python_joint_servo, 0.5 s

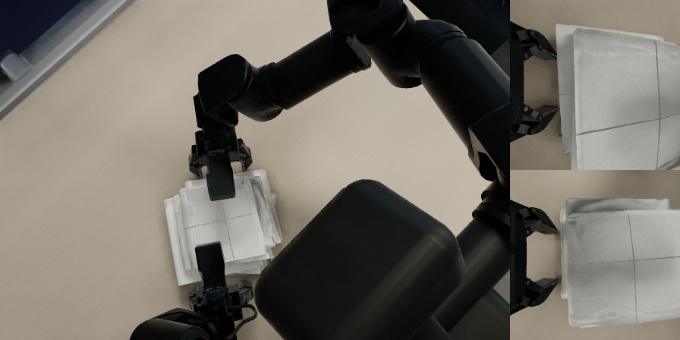R joints -55 -24 101 -75 12 -1 57, 347 -45 20, -21 16 -97, 60 80 0, 84. L joints -8 50 -66 -119 74 48 48, 168 130 12, 20 -14 -97, -58 -82 0, 84. Camera 158 44 1168, 12 -12 -99, -70 -71 0
right.servo_j([-0.958, -0.419, 1.756, -1.312, 0.209, -0.010, 0.999])
right.gripper.move(0.084)
left.servo_j([-0.142, 0.866, -1.152, -2.071, 1.298, 0.841, 0.845])
left.gripper.move(0.084)

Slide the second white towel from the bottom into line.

right.servo_j([-0.924, -0.449, 1.745, -1.443, 0.205, 0.151, 0.990])
left.servo_j([-0.183, 0.845, -1.169, -2.053, 1.278, 0.888, 0.811])
